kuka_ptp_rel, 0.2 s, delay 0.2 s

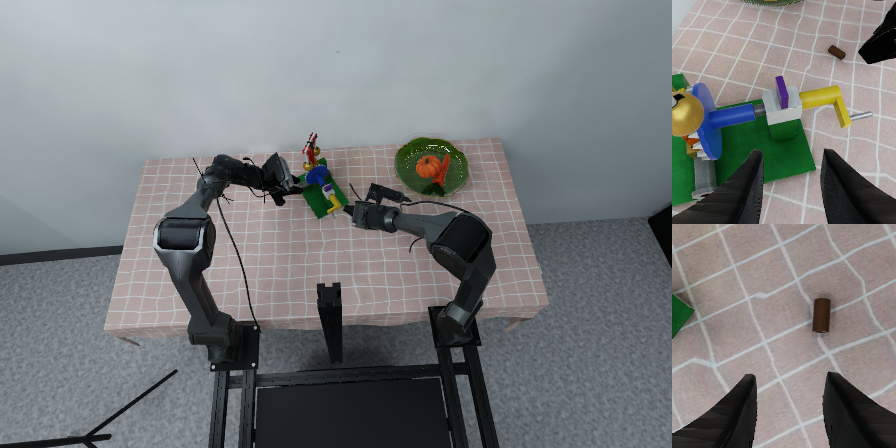R joints 44 100 -56 -38 44 99, 312 -116 78, 43 -14 -89, -43 -90 -7, 36. L joints -5 109 -74 -63 60 106, 385 89 163, 16 -75 -64, -98 -21 0, 29. Camera -187 8 1011, 46 -2 -89, -8 -100 -2

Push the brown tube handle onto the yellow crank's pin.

R: PTP_REL {A1 -0.47, A2 1.10, A3 0.34, A4 -1.52, A5 -1.04, A6 1.14}
R: GRIP(36.4)
L: GRIP(29.6)
